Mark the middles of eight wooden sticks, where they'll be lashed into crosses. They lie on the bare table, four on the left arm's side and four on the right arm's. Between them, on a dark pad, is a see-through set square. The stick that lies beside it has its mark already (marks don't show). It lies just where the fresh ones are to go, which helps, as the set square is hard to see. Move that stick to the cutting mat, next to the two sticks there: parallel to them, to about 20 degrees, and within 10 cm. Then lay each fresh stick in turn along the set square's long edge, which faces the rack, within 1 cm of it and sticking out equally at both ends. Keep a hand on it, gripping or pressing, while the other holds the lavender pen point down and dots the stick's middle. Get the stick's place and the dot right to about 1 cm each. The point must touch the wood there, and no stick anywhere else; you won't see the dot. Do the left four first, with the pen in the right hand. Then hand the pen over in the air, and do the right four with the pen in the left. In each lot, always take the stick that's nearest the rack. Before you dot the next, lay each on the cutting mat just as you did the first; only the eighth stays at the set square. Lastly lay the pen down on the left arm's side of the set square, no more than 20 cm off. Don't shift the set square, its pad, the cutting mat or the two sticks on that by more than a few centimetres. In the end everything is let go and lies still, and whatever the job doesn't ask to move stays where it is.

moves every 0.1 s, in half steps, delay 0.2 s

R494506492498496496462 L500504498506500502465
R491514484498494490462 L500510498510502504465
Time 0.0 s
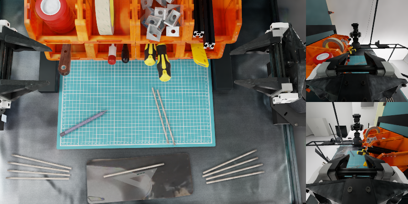C579 R548627293401511497497501600056 L459619289600498501501500400057

R478530465497488480476 L500520494520504511479
R468538446497482472494 L500530492529504515500
R474524455497486480500 L500524494523504513500
R472522453497486478500 L502522494524504511500
R466526448497486474500 L502526492529506513500
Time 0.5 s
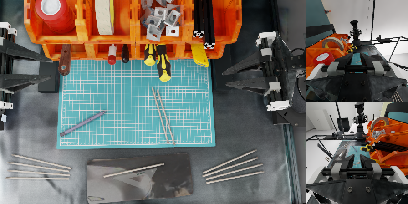C579 R545633289403523492492503600019 L459622288600503500500511401024

R468524450499486476500 L502524490525506513500
R468526446499488476500 L503526488527508513500
R465530444501490474500 L503526486529510513500
R466528446503490476500 L503522488525508513500
R467526444507490476500 L503522488525508513500
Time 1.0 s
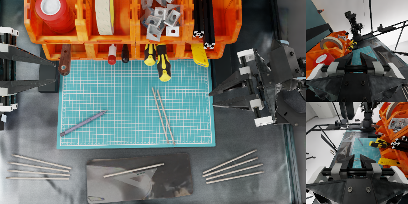C579 R539642278412544481484509598019 L459628288599515499494532405024

R463530440507490474500 L503522488527510513500
R467526442507490476500 L505518488525510511500
R465528442507492476500 L505516488525510511500
R463528440507494474500 L505514488528510509500
R465526442509494476500 L507512488528510509500
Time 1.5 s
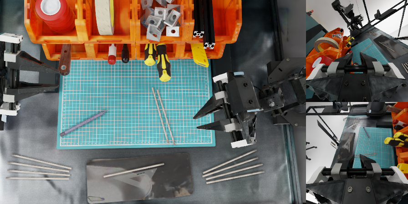C579 R532652267426563479480509598019 L459635286596527497484549414024

R465528440509494476500 L507514486528510509500
R465530438511496475500 L507514486528512509500
R467526442511498476500 L505514486526510509500
R467524440513498479500 L505516486529512511500
R463524440515500479500 L507522486535516514500
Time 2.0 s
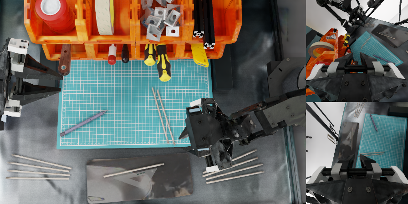C579 R525663256443580483479506598019 L459641285593537496472563428024

R472512455511500486500 L507526484539518516500
R483496469504498496500 L505526486539520516500
R489484483 L505526486539522516500
R490480490 L507526486537522516500
R494480492 L507526486533522516500
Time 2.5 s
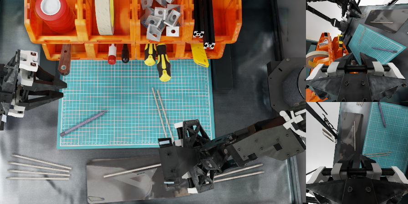C579 R521670248455589491480500598019 L459648283587549497457574448024

R494478492 L507526484533524516500
R494476492 L505526486533524518500
R494478492 L505526486531524517500
R496480492 L507524486531526515500
R496482494 L507526484529526515500
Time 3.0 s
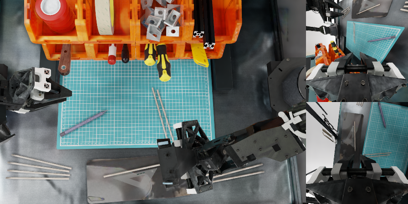C579 R520670247455589491480500598019 L459658281577563499437576484024

R498486496 L505528484529526517500
R498490500 L505526484529526517500
R500494500 L507524486529528515500
L507524486529528515500
L507524486527530517500
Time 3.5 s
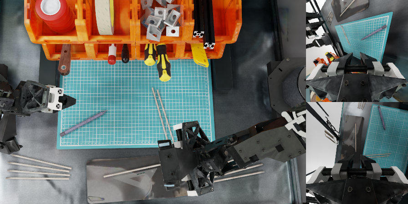C579 R520667246453588490480500598019 L459666279567575501426566516024

L505526484527530517500
L505526486527530517500
L505526484527530517500
L507524486525532517500
L507526486525532517500
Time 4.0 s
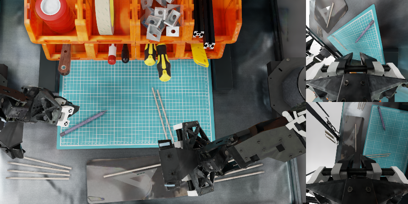C579 R520667246453588490480501598019 L459673278556583505424549543024

L507526488525532517500
L505526486525532519500
L505524486523532519500
L505520486519528515500
L505514488516522511500
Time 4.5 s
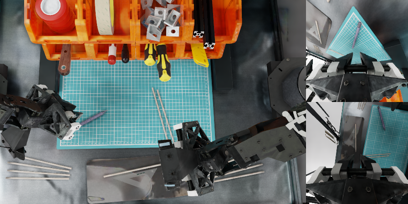C579 R520667246453588490480501598019 L459682276543590511434523571024

L504510490512518509500
L504508490512518509500
L504508490512518509500
L504506490510516508500
L504504490508514506500
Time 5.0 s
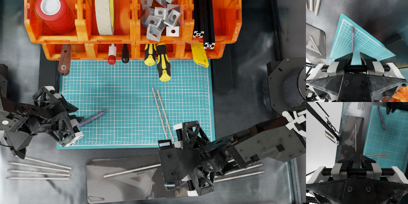C579 R520667246453588490480501598019 L459687275535592515444508583024

L504502490508514504500
L504498492506510502500
L504496492502506500500
L504492494
L504492494
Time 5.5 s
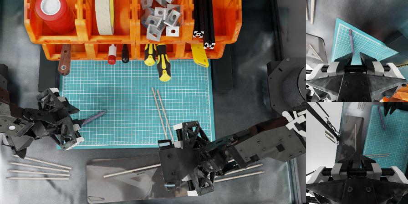C579 R520667246453588490480501598019 L459689275531593517451500587024

L504492494
L504492494
L504492494
L504492496
L502494498
hold
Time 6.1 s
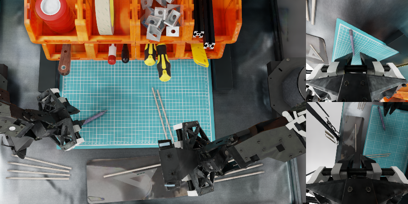C579 R520667246453588490480501598019 L459689274531593517452500588024

hold
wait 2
R498512500502500498500 L503520488
R496526498502500496500 L505542474
R490554494502500490500 L503544478
R486576489503500486500 L501534488
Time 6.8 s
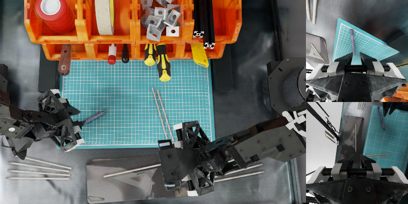C579 R520667246453588490479500598019 L459688274532593517452500588024

R486562491502500490500 L498522498
R484564491502500490500 L498512502
R480566491500500492500 L498508502
R482568493500500490500 L496508502
R484542497 L496508502
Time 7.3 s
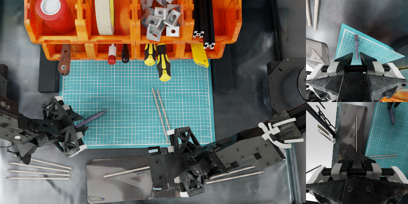C579 R519680244461592492479500598019 L460694270533593517453501588024

R486536501 L496508502
R486534499500502496500 L498504502
R486534501 L496504502
R488526501 L498502502
R490522504
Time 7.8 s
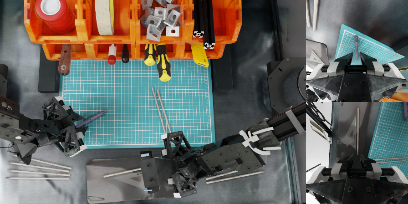C579 R517690243465593492478500598019 L460695270532593517452500588024

R490522504
R492518504
R492514506 L498504502
R494514506 L498506502
R494514506 L498508502
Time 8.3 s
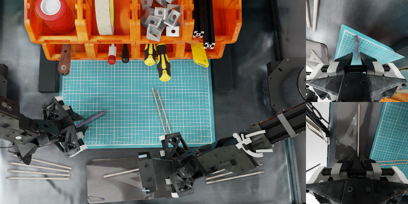C579 R516693243465593492478501598019 L460695270532593517452500588024

R494512506 L498508502
R496512506 L498506502
R496512506 L498506502
R496512506 L496506502
R496512508 L496508502
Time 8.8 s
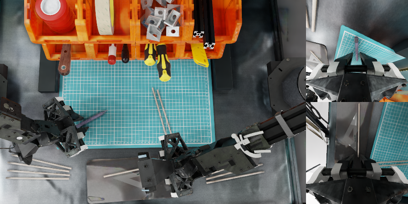C579 R516694242465593492478501598019 L460696270532593517452500588024

R496512508 L496510500
R496514508 L496512502
R496512508 L494510500
R498510508 L494510502
R498510508 L494510502
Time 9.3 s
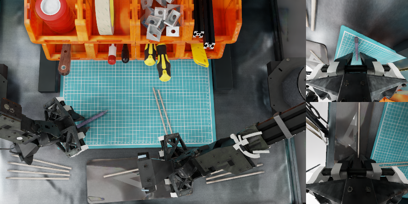C579 R516695242465593491478501598019 L461696270533593517452501588024

R498510508 L494510502
R498510508 L494510502
R498510508 L494510502
R498508508 L494510502
R498508508 L494510502
R498508508 L494510502
R498508508 L494510502
R498508508 L494510502
R498508508 L494510502
R498508508 L494510502
R498504508502500498482 L494504500500500502477
R498500508502500498482 L494498500500500502477
R500498506502502498493 L492500500500500504490
R500496504 L494500500500500502493
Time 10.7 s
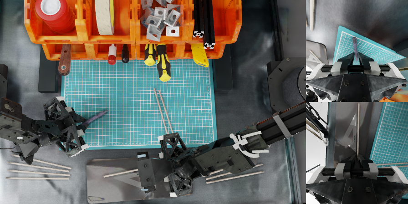C579 R516695242465593491478501598007 L461696271533593517452501588012

R500496504 L496500500500500502493
L496500500500500502493
R500484502 L496484500
R498470502 L498466500
R500458502498504500498 L502448498498496496493
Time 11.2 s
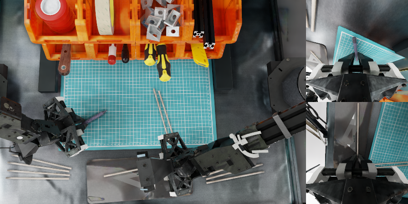C579 R516695243466594492479500598003 L460696271532593517452500588009

R500446502498510502498 L510440494492492492493
R500452504498520502498 L519452489485486487493
R502464506498532502498 L525468485479480485493
R506474508498536504498 L529478485475474485493
R506476508498538504498 L533476486471472483493
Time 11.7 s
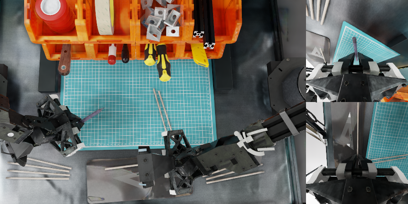C579 R517691246468595497490500599003 L460688270533593515447505585009

R512480507498538502498 L533476486469470483493
R518484509500538500498 L533476486469470483493
R518484509500538500498 L533476486469470483493
R518484509500538500498 L533476488469470483493
R518486509500540500498 L531476487469470485493
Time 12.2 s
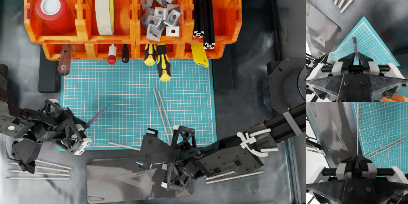C579 R519690250469595506524501597003 L464685267540592503432527568009

R518484511500538500498 L531476487469470487493
R518484509500538500498 L531476487469470487493
R516482509500538502498 L531476487469470487493
R514482507500540502498 L533474486469470487493
R514482507500540502498 L533474488467470486493
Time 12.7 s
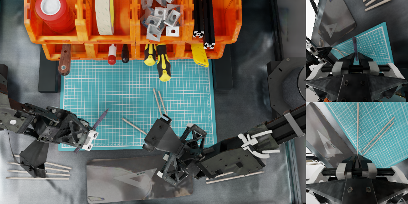C579 R522690254475595516556501583003 L469682264548587493423546544009

R512482507500540500498 L535474486467470486493
R512482507498538500498 L535474488467470488493
R512486509498540500498 L533474486467472488493
R513488513500540500498 L535474488467470488493
R511488515500542500498 L537476486466470490493
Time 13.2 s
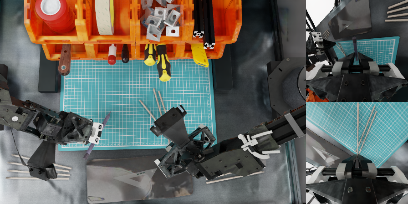C579 R525689257482596523580501560003 L474679261556581485420558514009

R509488516500542500498 L537476486468472490493
R507492512500534498498 L535476486468472490493
R508496510500524498498 L537474488469472489493
R506516506500514498498 L537474488469470489493
R506532504 L537474488467468488493
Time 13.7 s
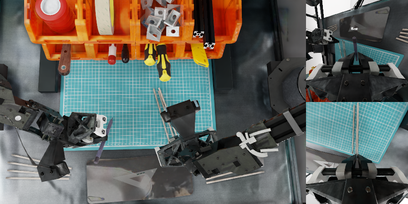C579 R528688260490596527594501533003 L479676258563575479422560481009

R508534502 L537474488467468488493
R508530504 L537472488467466488493
R508518506502498498514 L537472486464464490493
R508510506502498498508 L535474484464468492493
R508490506 L533474484464470490493
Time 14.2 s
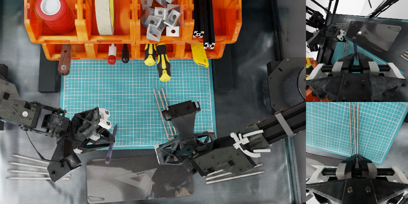C579 R528693260491596526596501528003 L484673256571567477431557455009

R508472506 L533472484467472488493
R504456504496492500500 L533472482467474488493
R494444498490484506500 L535470482467474488493
R488454495484474509522 L533470482467474488493
R488470493479466511522 L533470484467474488493
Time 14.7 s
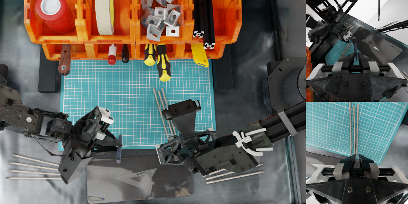C579 R528690260491596525595501532011 L490670253579557478449542425009

R486478491479464515512 L533472484467474488493
R484478491479462517500 L533470484467474488493
R484480489483462519500 L531470483467474486493
R484478489485462521500 L531470483467474486493
R486480489487462523500 L531470485467476486493
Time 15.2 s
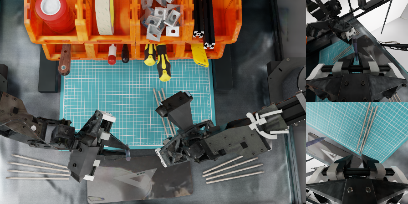C579 R524685258477597506582516554032 L495667251586548482468523408009

R484480489489460525500 L529472485467476486493
R484480491493462528500 L523474487476482489493
R484480491495464530500 L519476489484488489493
R484480489497464530500 L514478491490494492493
R484480489500464532500 L512482495494498494493
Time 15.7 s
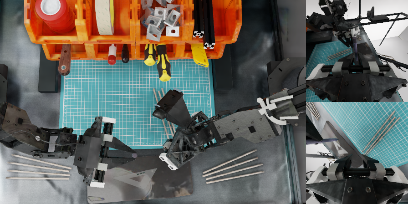C579 R521683256461591489558534574032 L499665249591540488486503401009

R482480489502466534500 L510482496498500494493
R484478489504468534500 L508484496498500494493
R482478489506470536500 L508484496498500494493
R482478491510472537500 L508482496500500494493
R482478491512476539500 L506486496
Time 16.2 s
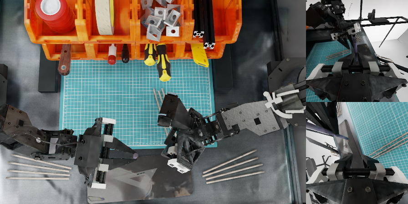C579 R517680254446582479529542586032 L499665248591539489488501401009

R484480489514476539500 L504490496
R485478487518478541500 L502494498
R487482487520482539500 L502496498
R487486483520486537500 L502496498
R489490481522488537500
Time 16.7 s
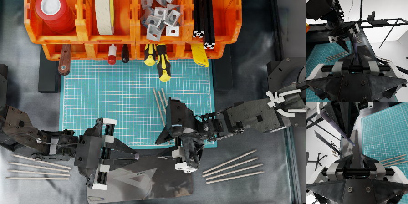C579 R512675253427564475497534594032 L500663248592537489488500401009

R489490483526490537500
R491490484528492535500
R489492485526498533500
R489494485525500529500
R481498485515500519500
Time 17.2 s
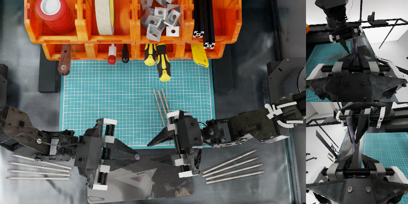C579 R507672251413545480483512598032 L500663248592536489488501401009

R475498485508500510500
R471496487
R475494487
R480494489
R482498491
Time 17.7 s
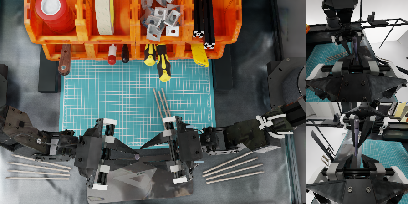C579 R503672250409537484483501599032 L500663248592536489488501401009

R480496495
R480496495
R482496495
R486496495
R492496496
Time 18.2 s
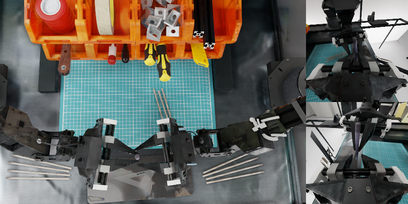C579 R499672249409537484483501599032 L500663248592536489488501401009

R496496498
R496496496
R496496496
R498496496
R498496498
hold
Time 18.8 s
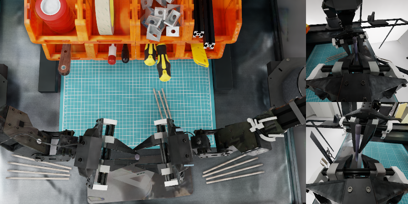C579 R498672248409537484483501598032 L500663248592536489488501401009

hold
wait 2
R500500500500500500468
R502500500500500500468
R502500500500500500483
R500500500500500500494
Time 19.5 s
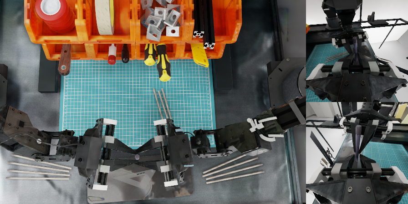C579 R498672248409537483482500598013 L500663248592536489488501401009

R500500500500500500494
R500500502500500500494
hold
R500500502
L500500500500500500517
L500500500500500500517
L500500500500500500512
hold
L498500500
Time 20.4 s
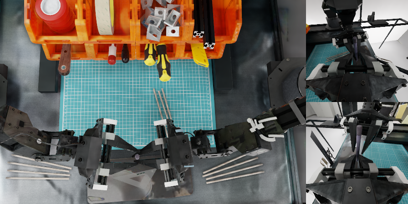C579 R498672248409537483482500598007 L500663248592536489488501401022

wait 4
L472502507
L445502509
R506500496500496502494 L428510507496504506500
R512498493500492504494 L422514506493508512500
R525492483497484512494 L418524504491514524500
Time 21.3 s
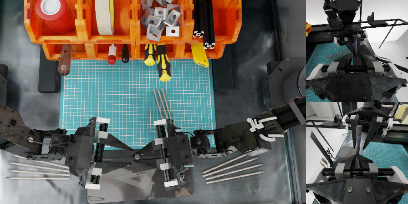C579 R498671248409537483482500598007 L497662248593536489488501401024

R535484476495474520494 L414534502489518531500
R529484481495480516494 L440530503493512526500
R529482481497478516494 L442530507495510528500
R535480480495476518494 L432536509492510532500
R531482481495478518494 L438534509495508530500
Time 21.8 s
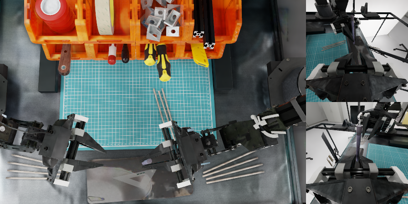C579 R503671244409528470469501595007 L480664247585547475477490403024

R523484485497484514494 L433536511497506530500
R519488489498488510494 L424538508496506534500
R516494493498490506494 L428536509498504532500
R508500498500494504494 L426540508500502534500
R500504502 L420540506498504536500
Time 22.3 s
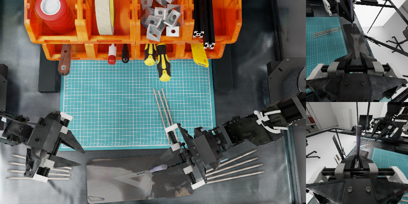C579 R508668241411518458457500590007 L467668247573560467474480406024

R498506504 L442532505505500526500
R498510504 L442532503507498524500
R496510504 L430536503513500527500
R492510504500502498494 L414542504519504527500
R490510506 L410542506523506527500
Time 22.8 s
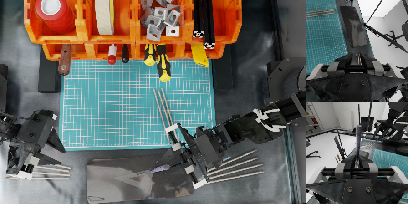C579 R509667240412516455454499589007 L453672247559573465480471406024

R490508504 L440534509517504519500
R492504502 L439534511519502519500
R494502500 L429538513521498521500
R494500502 L413540510525502521500
R494500502 L437532511521502515500
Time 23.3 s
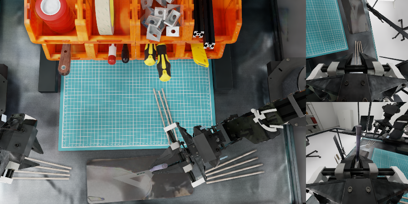C579 R508669241412517456455499589007 L438677247546584471482477404024

R496500500 L441530513524504511500
L441532515525502511500
L437534513528506509500
L447530516526504507500
L461532518522504507500
